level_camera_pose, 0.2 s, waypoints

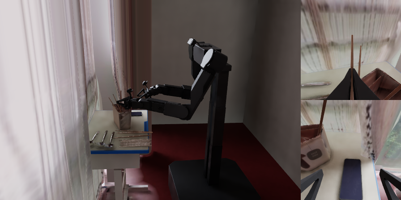R -90 716 2018, -92 38 -10, -11 -1 99, 99. L -225 669 1786, -98 2 22, 22 0 98, 3. Camera 861, 0 34 94, 100 0 0
R478679755408538490489499599099 L444667696402502522522500598003

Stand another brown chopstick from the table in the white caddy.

R477678754408538490489499599099 L443668696402503521521500598000
